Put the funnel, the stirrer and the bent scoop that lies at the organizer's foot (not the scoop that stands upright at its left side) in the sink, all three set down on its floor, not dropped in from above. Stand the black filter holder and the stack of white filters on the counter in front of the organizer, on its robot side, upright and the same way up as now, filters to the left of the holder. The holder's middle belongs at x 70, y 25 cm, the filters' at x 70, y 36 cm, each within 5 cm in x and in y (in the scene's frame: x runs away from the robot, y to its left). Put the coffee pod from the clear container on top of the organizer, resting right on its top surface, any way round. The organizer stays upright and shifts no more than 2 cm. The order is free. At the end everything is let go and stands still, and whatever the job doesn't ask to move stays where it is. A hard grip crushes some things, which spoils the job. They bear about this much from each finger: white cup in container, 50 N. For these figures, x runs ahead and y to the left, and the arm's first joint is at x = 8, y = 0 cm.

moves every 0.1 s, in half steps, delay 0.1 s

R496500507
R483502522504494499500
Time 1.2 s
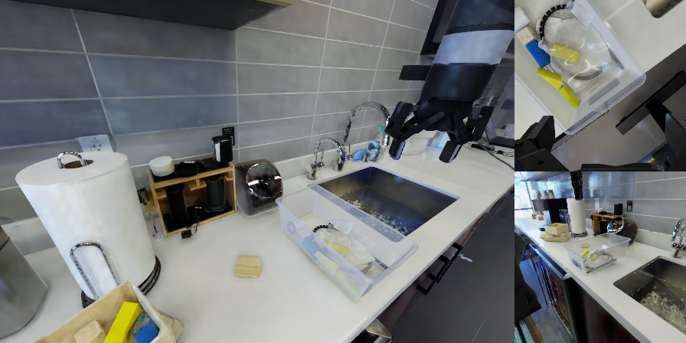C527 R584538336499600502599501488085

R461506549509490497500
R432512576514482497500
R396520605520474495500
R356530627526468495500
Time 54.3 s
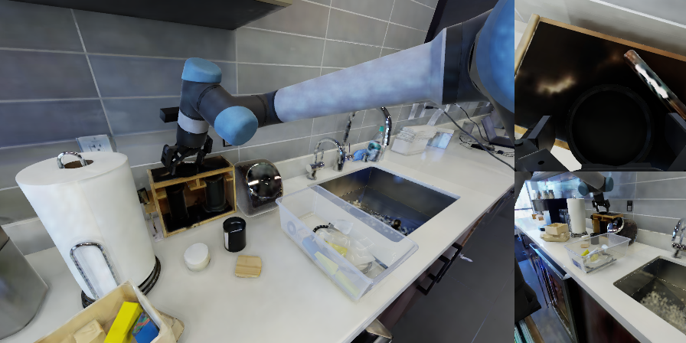C527 R451567385465589529565500576085

hold
hold
hold
hold
R500498500500500500460
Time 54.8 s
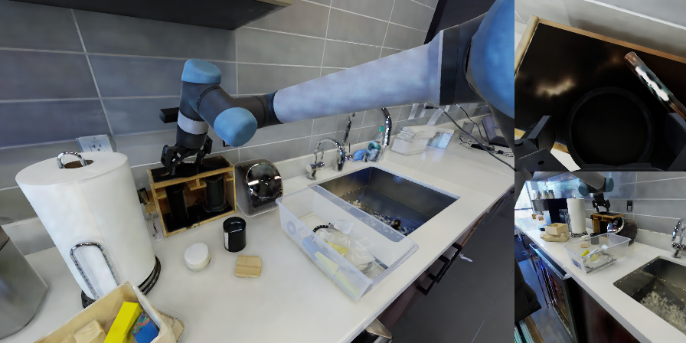C527 R451567385465589529565500576085

R500498500500500500460
R500498500500500500460
hold
R500498500500500500460
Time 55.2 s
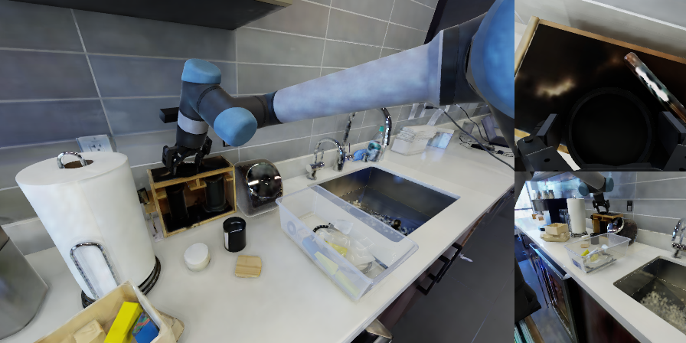C527 R451567385465589529565500576070

R501500499499500499460
R501500499499500499460
R500500500500500500460
hold
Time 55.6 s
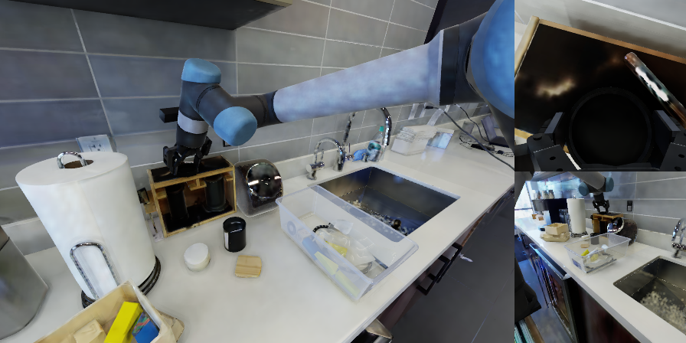C527 R451567385465589529565500576066

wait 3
R507480493
R513460485
R544436468
R575416453
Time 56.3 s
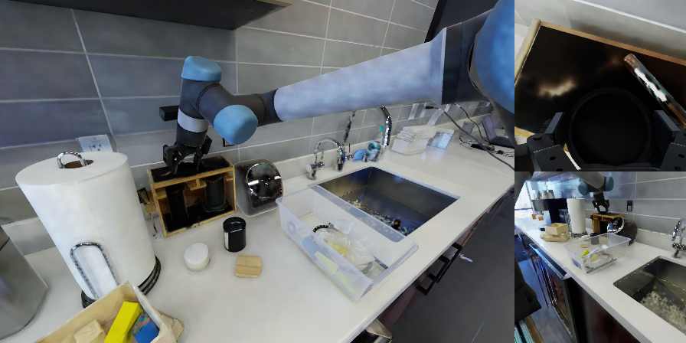C527 R451565385465589529565500576066

R603406443
R620400435
R597422448
R570446463
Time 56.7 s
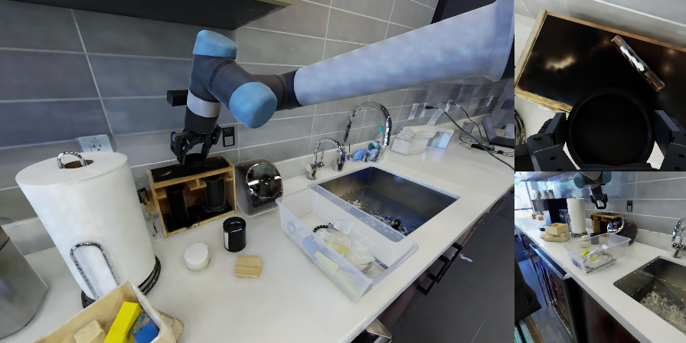C527 R461555379465589530565500576066

R541470477
R523484486
R511492492
R507496496
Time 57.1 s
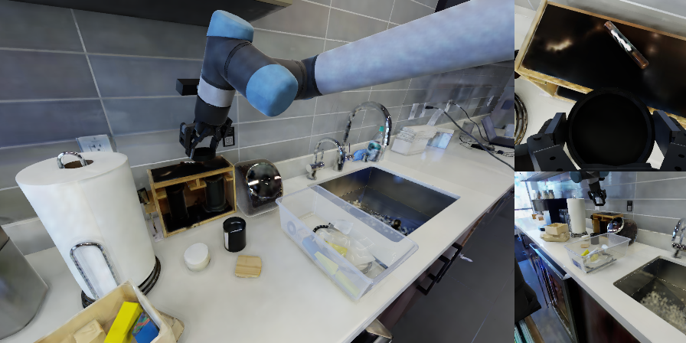C527 R468550375465589530565500576066

hold
hold
R497502500
R496502501
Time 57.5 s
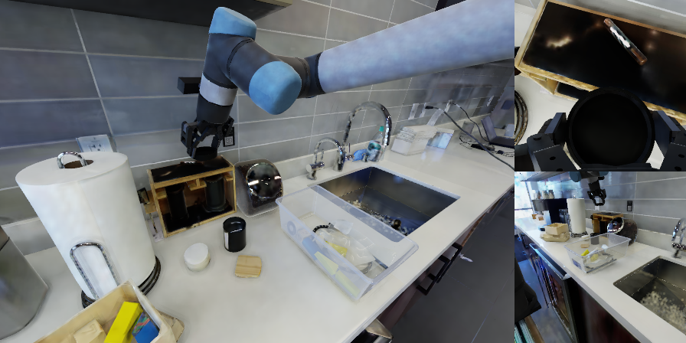C527 R469549375465589529565500576066

R496502501
R496502501
R496502501
R496502501
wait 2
R510502510500500497490
R543506539
R595514581500502492490
R659522628499502487490
R730532667498504483490
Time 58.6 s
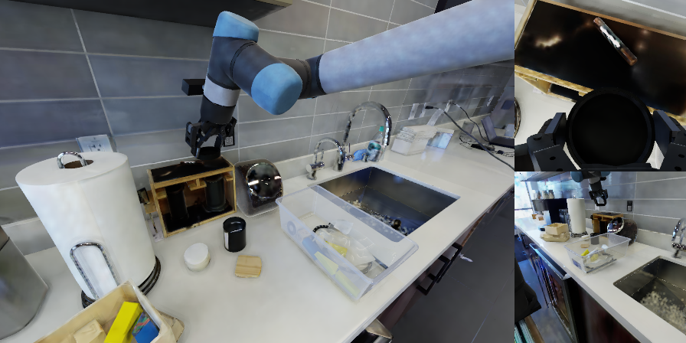C527 R472550379466589529565499576066

R701526640497504486490
R754534652496504484490
R696524609497504489490
R756534623495504486490
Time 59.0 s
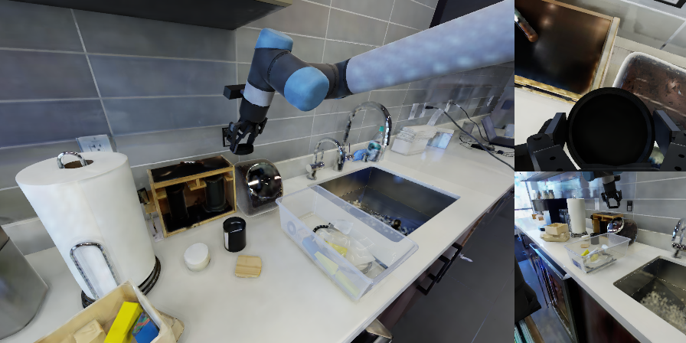C527 R497554398473592529566496575066

R700526588495502489490
R772534599493504487490
R715526571493502490490
R786536575492504489490
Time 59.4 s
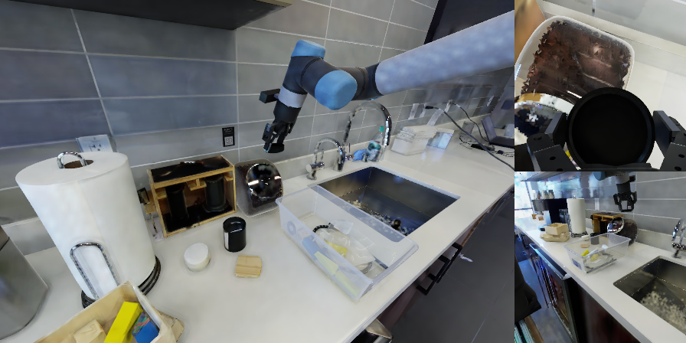C527 R524558411478594528567494574066

R724528551493502493490
R790538546492504491490
R726530527492504494490
R785538514492504494490
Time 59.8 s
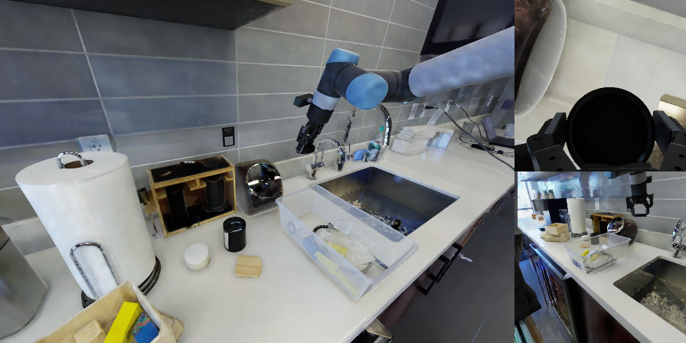C527 R554561419482595525567493573066

R719530503493504496490
R772538486492504497490
R707530482493502498490
R750536463492504500490
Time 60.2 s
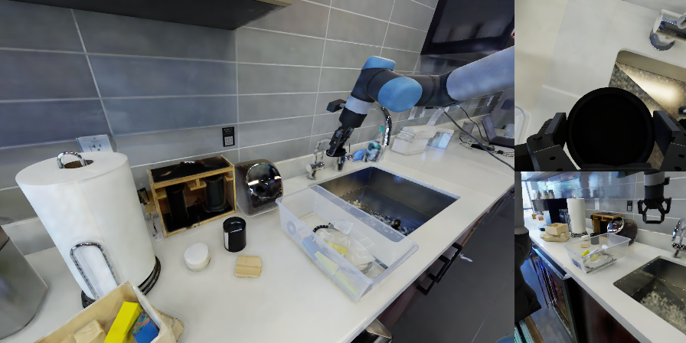C527 R584566421485596522569494573066

R773542440490504501490
R722534445493504501490
R731538428493504501490
R717536417494504503490
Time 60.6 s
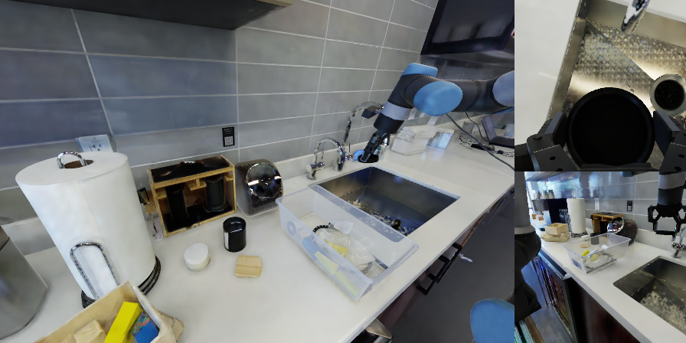C527 R613570417485597519570496572066

R704536409496504504490
R679532412497504506490
R633526428497502506490
R586518448
